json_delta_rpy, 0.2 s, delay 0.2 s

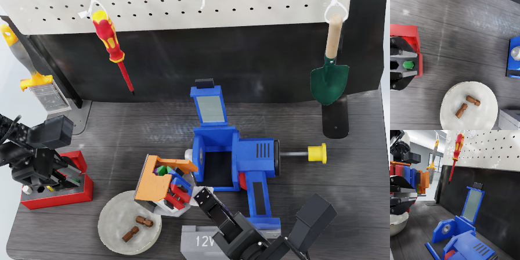R 430 -49 165, 72 67 -17, 1 -27 -96, 7. L 500 254 71, 7 -31 -95, -98 -20 -1, 22. Camera 154 -200 856, 49 23 -84, 12 -97 -19

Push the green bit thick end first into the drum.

{"right": {"grip": 0.00}, "left": {"position": {"x": 0.0, "y": -0.5, "z": 0.5}, "rotation": {"roll": -0.4, "pitch": 0.0, "yaw": 0.1}, "grip": 0.15}}
